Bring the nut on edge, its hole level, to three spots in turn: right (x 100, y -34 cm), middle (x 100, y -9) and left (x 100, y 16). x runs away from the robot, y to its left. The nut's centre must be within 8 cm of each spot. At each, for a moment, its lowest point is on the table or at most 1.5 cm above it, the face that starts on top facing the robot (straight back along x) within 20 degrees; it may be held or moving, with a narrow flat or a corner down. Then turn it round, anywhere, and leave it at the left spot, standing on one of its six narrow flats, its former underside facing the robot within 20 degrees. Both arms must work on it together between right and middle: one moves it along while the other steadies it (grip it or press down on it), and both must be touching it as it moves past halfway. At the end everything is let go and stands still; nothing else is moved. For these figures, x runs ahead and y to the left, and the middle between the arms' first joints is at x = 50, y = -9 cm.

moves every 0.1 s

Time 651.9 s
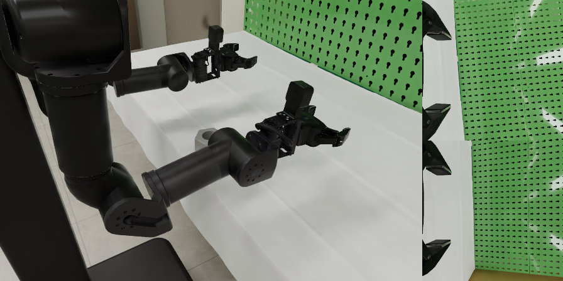C535 R580610431587506548548503412105e455606362 L539608546586493550551510414105e412603484

R488502507497496500460 L497501498500502501500
R477505514493493501460 L494503497500504502500
R470508518491491501460e501499471 L491505497500506503500e482497516
R468507519491490501466e507497466 L490506497500506503500e480496519
R468508518490489500479 L491505496502506504500
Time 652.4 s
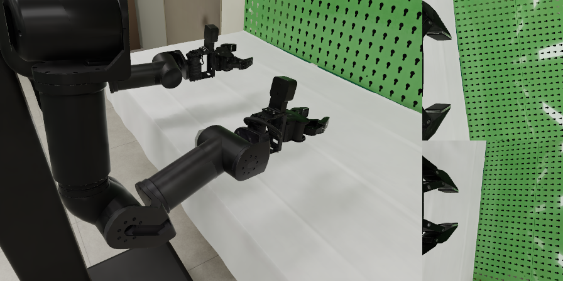C535 R568613439580514558559493420051e456605353 L536609544590496543543511411105e406602488

R468507519491489500489 L492506495501506504500
R468509519490489501500 L491506495500506503500
R471507517491490501500e516494476 L491505496500506503500
R471506517491490501500e521493475 L490505497500506503500
R470506518489488500500 L490505497500506503500
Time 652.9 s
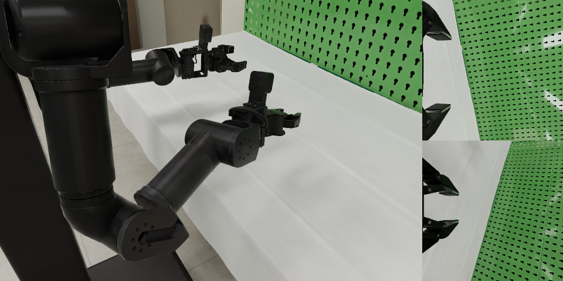C535 R553617448568527568573482435045e461603343 L532611541595501532532513406105e400601492

R474504516492490500500 L491505498500505503500
R475504515491490500500 L491505497500505504500e487495511
R471507517489488501500 L490505496501507504500
R478503515493491500500 L492505496501506503500
R478503514492490500500 L492506496500505503500
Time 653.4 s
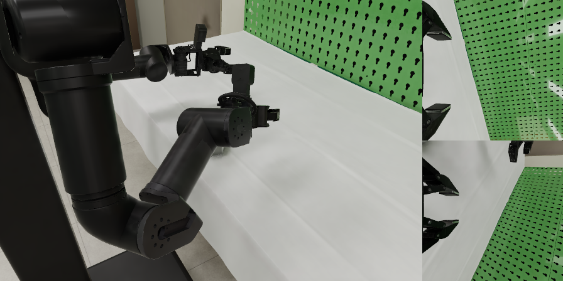C535 R540621455554540574584474452045e467601341 L529613540597506523522515404105e394599496

R472508516488487501500 L490506494500507504500
R482502513492491499500 L492504498500505503500
R482502513492491499500 L492504498500505503500
R475507514489487501500 L491505495500508504500
R473505518488485501500 L488506496501509504500
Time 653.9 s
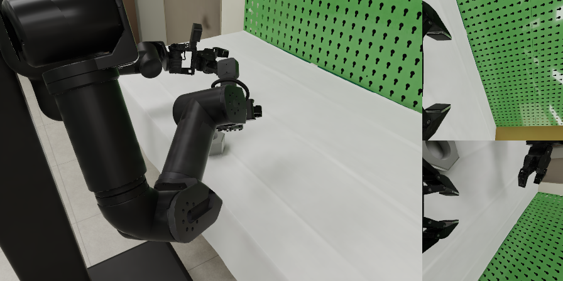C535 R527625462537555575592470477045e477599344 L525615537599512510508516402105e389596500

R476505517487486500500 L488506496501508504500
R477505516487485499500 L489507496500508505500
R479506515487485500500 L489507495500508505500
R482507513487485500500 L490506496501508504500
R483505513487485500500 L490506495501509504500
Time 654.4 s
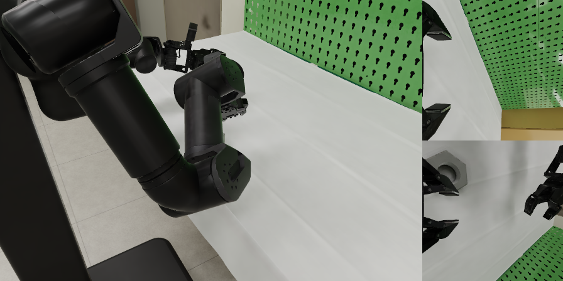C535 R515630469516573566595470510045e492593354 L519618534598519495491517402105e385592505

R484505512487485500500 L490507495500509504500
R485505512487485499500 L490506495500508504500
R487506510487486499500 L491506495500508505500
R489506510487486500500 L491506495500508505500
R491506508487485500500 L491506495501508504500
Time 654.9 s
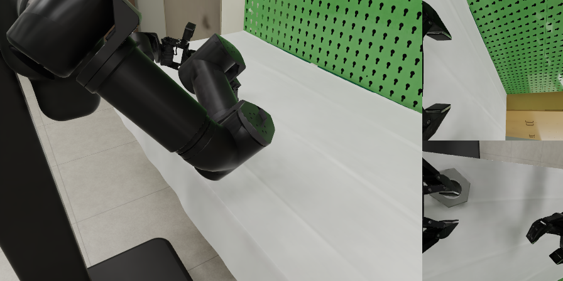C535 R506634473499587548589479541045e506583367 L515621530594526480475515404105e384589509

R493505508488485500500 L491506495501509504500
R498502505493491499500 L495504497500505503500
R499502504493492499500 L496503498500505503500
R495506503490489501500 L494505495500507503500
R497503505492491500500 L496503499501504502500
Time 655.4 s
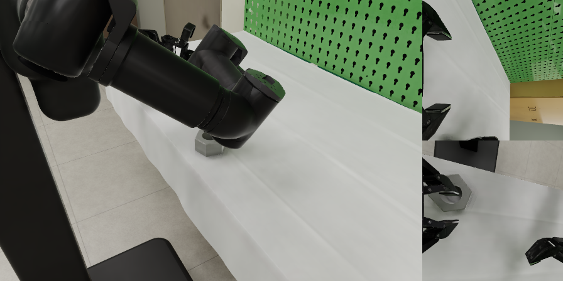C535 R503637475489594532579489560045e512573378 L512623528590531469463514408105e384587512

R500502503493492499500 L496503498500504502500
R498504502492491500500 L495504496500506503500
R500504502492491500500 L495504497500505503500
R500503502493491500500 L496502498501505502500
R501503501493492500500 L496503497500505502500
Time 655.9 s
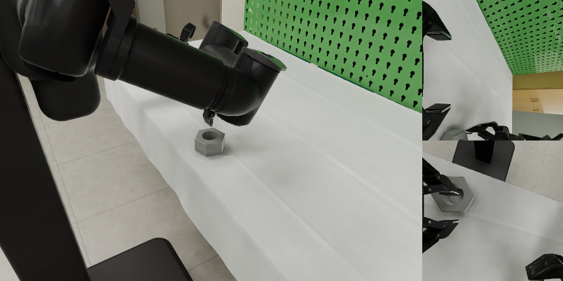C535 R503639475485597517569499572045e513567386 L509625526585535461455512412105e385585513

R501501501496496500500 L498502499
hold
hold
hold
R501506498500501500500
R502513496500502500500
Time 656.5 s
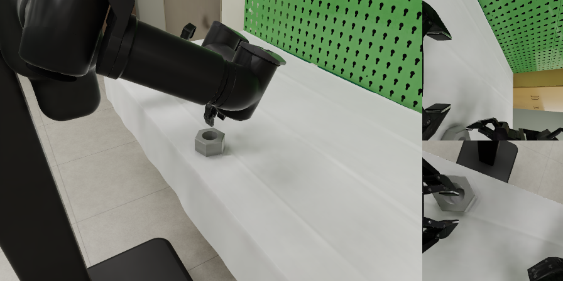C535 R503641475484598515568500573045e513566387 L509625526584536460453512412105e385585514

R503519494500503500500
R504521493499503500500
R502514495
R501512498
R500512500
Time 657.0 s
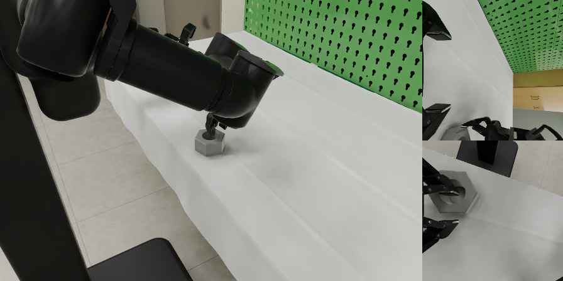C535 R504648473485598514570501571045e512569386 L509625526584536460453512412105e385585514

R499513500
R499510500
R499508500
R499508500
R499509500
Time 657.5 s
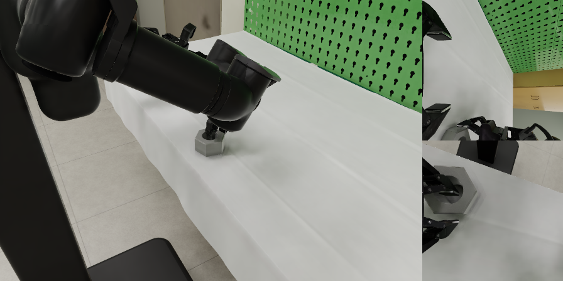C535 R504653473485598514570501571045e510571387 L509625526584536460453512412105e385585514

R499506500
R499504500
R500504501
R500503501501500499460
R499502500501500499460
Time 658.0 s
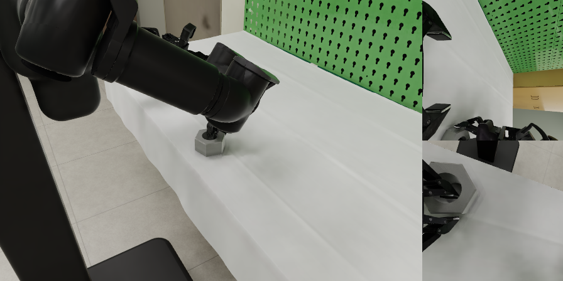C535 R504654473485598515570500571029e510572387 L509625526584536460453512412105e385585514

R499501500500500500467
R501501499500501500475
R501501499500501500475
R501501499500500500475
R501501499
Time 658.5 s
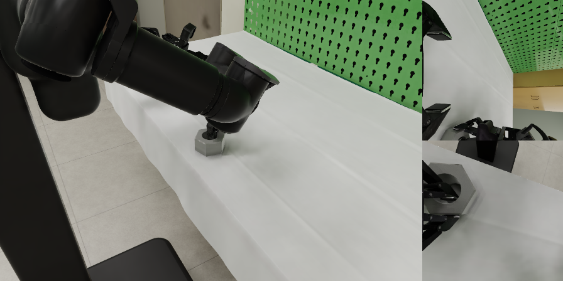C535 R504654473485598515570500571025e510572387 L509625526584536460453512412105e385585514

hold
hold
hold
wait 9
R506493495502501497490 L503501490500501501467
R512486490505501494490 L507503480500501501467
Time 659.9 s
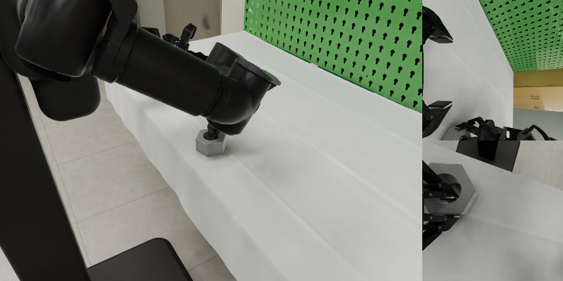C535 R506653472488598517571496571025e511572384 L510626524584536459453512413090e385585513

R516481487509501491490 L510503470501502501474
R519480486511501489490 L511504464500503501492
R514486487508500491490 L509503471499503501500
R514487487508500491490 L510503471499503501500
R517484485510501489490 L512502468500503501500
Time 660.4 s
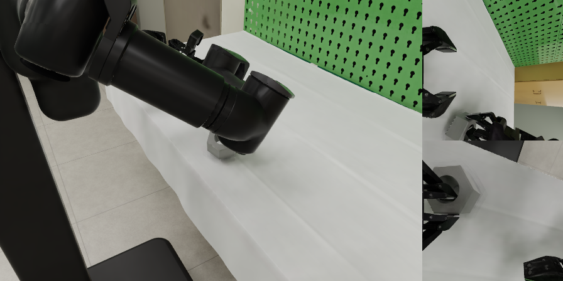C535 R515645465507594533568472567023e515571368 L514628509581539456449511415073e387587511

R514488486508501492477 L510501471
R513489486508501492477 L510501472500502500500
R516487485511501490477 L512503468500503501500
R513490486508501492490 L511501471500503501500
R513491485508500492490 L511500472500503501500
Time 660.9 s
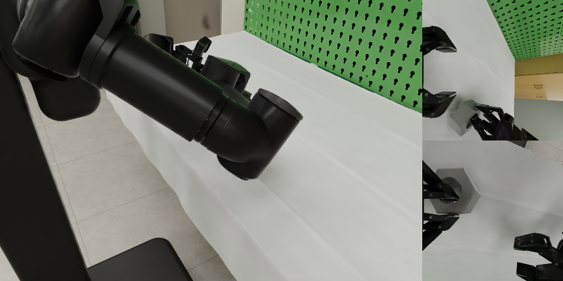C535 R523640457523586546563451560023e515571352 L519629495578540452445510417073e391590509

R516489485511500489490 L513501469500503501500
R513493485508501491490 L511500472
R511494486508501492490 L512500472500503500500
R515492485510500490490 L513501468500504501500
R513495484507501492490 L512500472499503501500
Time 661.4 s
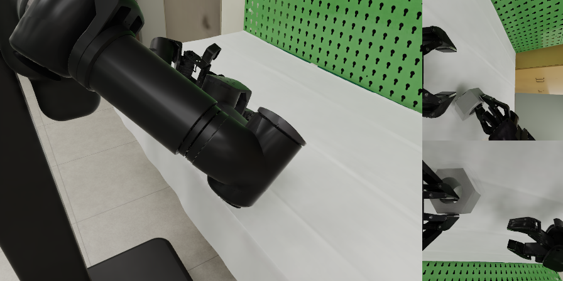C535 R531637449538572559553431550023e511570338 L524630481574542448440508421073e397593506

R513495485508501491490 L512499472500503501500
R515493485511500489490 L514501469500503501500
R513498484507501492490 L512499472499503500500
R513499484507501492490 L513500473500503501500
R516496485511501489490 L515502470501504502500
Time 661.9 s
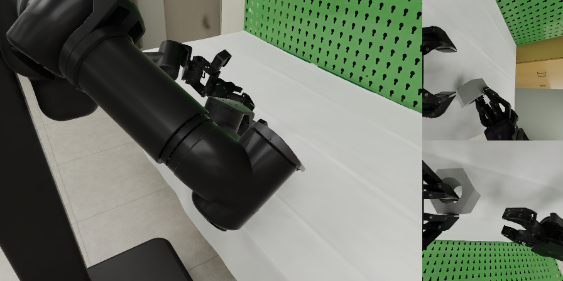C535 R539634442550553569540416536024e507569328 L530632467570544444435507424073e404595502

R515500483508501492490 L513499472500504501500
R513502484507501492490 L513500473499504501500
R517499484510501489490 L515503470500504502500
R513502485507501492490 L513501473500504502500
R514504484507501491490 L514501473500504501500
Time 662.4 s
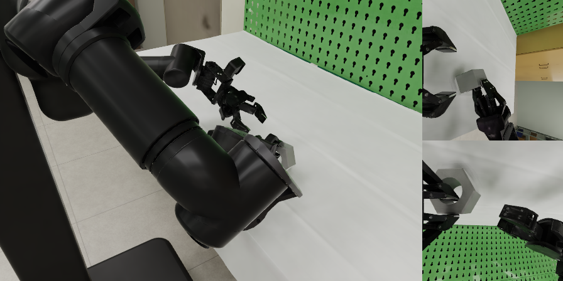C535 R546635433558533574525406522024e503569322 L536633454565546440430505429073e414596497

R517501484511501489490 L517504471500505502500
R514505484508501492490 L514503473499505502500
R512506487506501493490 L513502478500504501500
R511503490507501492490 L512505481500504501500
R510505492506501494490 L511504481500504501500
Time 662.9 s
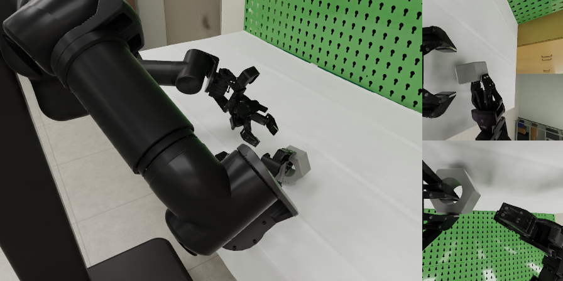C535 R553637426563513576510401509023e500572321 L542636442558548435425502434073e424596492

R507504494505500495490 L510503486500503501500
R506501496504500496490 L508501488
R505501498503500497490 L507502490500502501500e512494502
R504501499503500497490 L505502491e512493504
R504501499503500497490 L505502496501502500500
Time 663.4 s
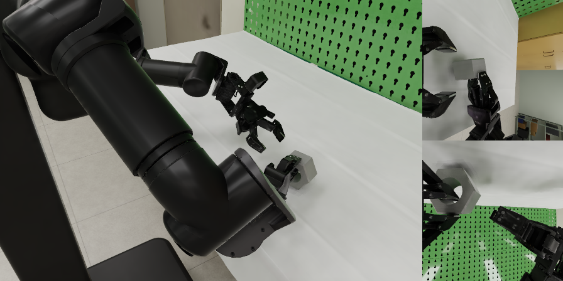C535 R556639422564505577503400504023e499575323 L545637437555549432422501437073e430594491

R503501500503500498490 L505503496
R503501500503500498490 L505503494501501501500
R503501500503500498490 L504501492
R502500501 L503500495
R501498503 L501500498e504496503
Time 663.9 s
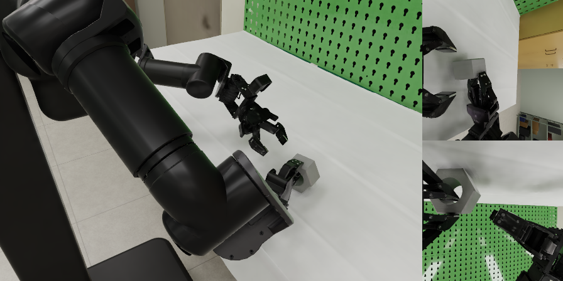C535 R557641421564501577501400501023e498576324 L546638435554550432421500438073e433593490

R500497504 Le503496504
R500496504
R500497502
R500498501
hold
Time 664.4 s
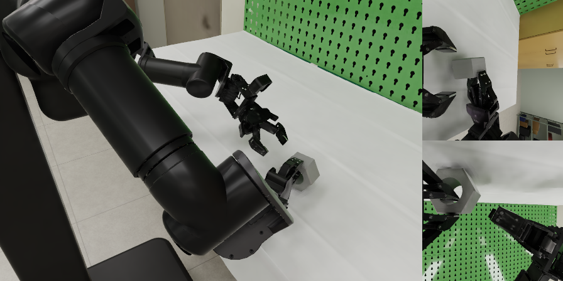C535 R557640421564500577501400500023e498577324 L546638435554550432421500438073e433592491

hold
R498499499500505500490
R496499497500509500490
R492502497500510501490
R492502495499510501490
R493501496499508501490
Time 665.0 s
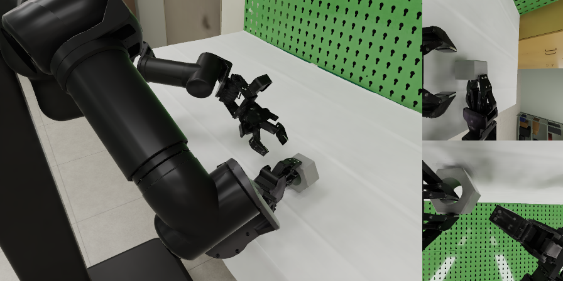C535 R555639420575501566500400501023e496579324 L546638435554550432421501438073e433592491

R495502498500506501490
R498502499500504501490
R498501500
hold
hold
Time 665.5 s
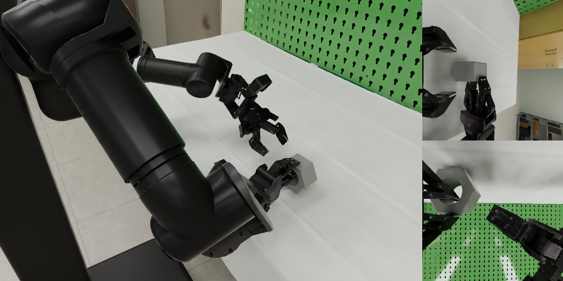C535 R554639419578501563501400500023e494581325 L546638435554550432421500438073e434592491

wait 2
L506504494
L511508488500501500500
L512509484
L510508486
L509506488
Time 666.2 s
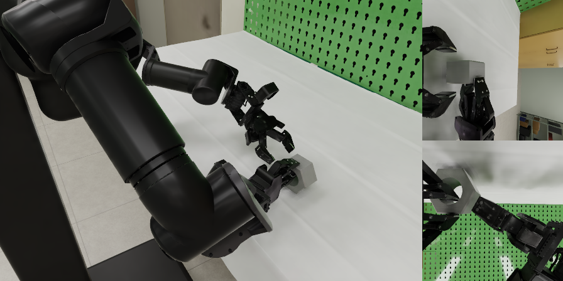C535 R554640419578501562501400501023e494581325 L551642430553550432421500439073e439591486

L507505491e512493497
L506504493e511492500
L505505496
L505504495
L504503493
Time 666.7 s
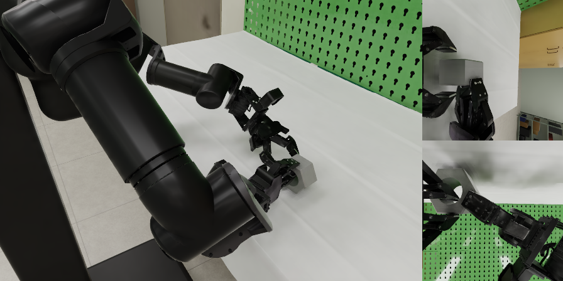C535 R554640419578501562501400501023e494581325 L553644427553550432421500439073e443589484

L503502496
L502501497e506495502
L502501497e506494503
L502502500501501499460
L501501501501500500460
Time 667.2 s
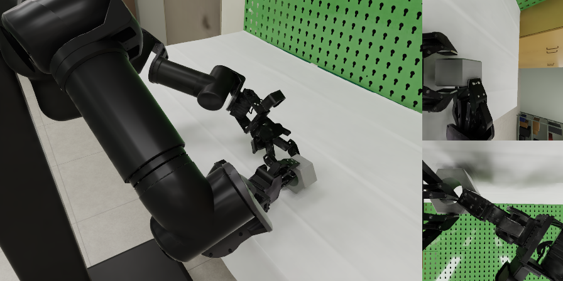C535 R554640419578501562501400501024e494581325 L554645426553550431421501439056e445587483

L500500500500500500460
L500499500500500500460
L500499500500500500460
L500500500500500500460
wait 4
R496500508 L496500508
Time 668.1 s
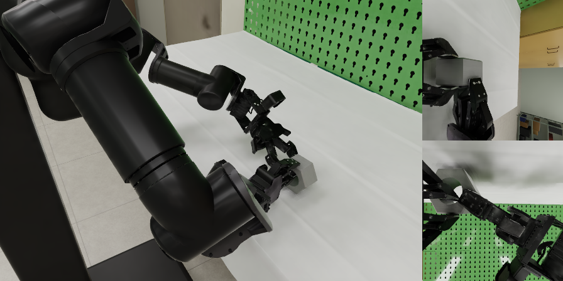C535 R554640420578501562501400501024e494581326 L554645426553550432421501439050e444587484

R491500516 L492500516
R486500526 L487500526
R484500531 L484500531
R487500525 L488500525
R487500525 L488500525
